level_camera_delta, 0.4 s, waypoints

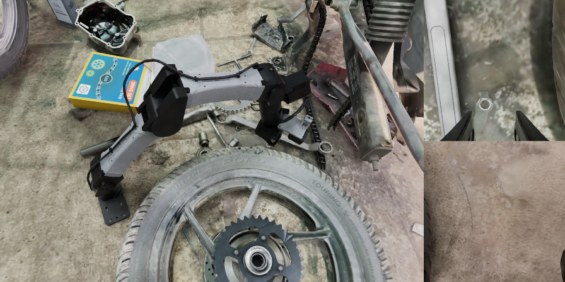R 305 470 -361, 42 88 21, 43 1 -90, 98. L 192 700 428, 26 96 -9, -47 4 -88, 32. Camera 771, 0 86 51, 100 0 0

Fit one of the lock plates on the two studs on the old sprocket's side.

R500500500 L497506504499497501499
